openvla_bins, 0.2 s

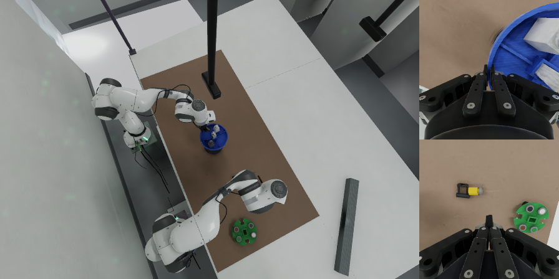R 270 296 1077, 0 30 95, 43 86 -27, 0. L -50 -66 1335, 3 33 94, 84 50 -20, 7. Camera 1453, 0 -31 -95

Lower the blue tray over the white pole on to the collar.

128 128 128 128 128 128 1 128 129 131 128 128 128 0
